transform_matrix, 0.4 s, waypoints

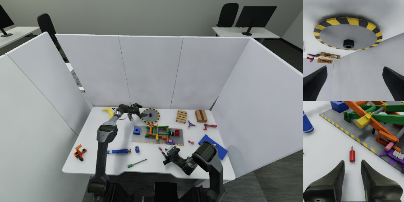R 251 -58 33, 60 58 -55, 69 -72 -1, 28. L 572 128 97, 41 -71 -57, 86 51 -3, 99. Camera -95 19 944, 68 4 -73, 5 -100 0
right matrix: 0.404 0.690 0.600 0.251 0.372 -0.723 0.582 -0.058 0.836 -0.011 -0.549 0.033; gripper: 0.028
left matrix: -0.308 0.860 0.407 0.572 0.479 0.510 -0.715 0.128 -0.822 -0.025 -0.569 0.097; gripper: 0.099

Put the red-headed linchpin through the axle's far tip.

right matrix: 0.393 0.704 0.591 0.253 0.382 -0.710 0.591 -0.053 0.836 -0.006 -0.549 0.029
left matrix: -0.307 0.860 0.408 0.572 0.479 0.511 -0.714 0.129 -0.822 -0.024 -0.568 0.098; gripper: 0.100
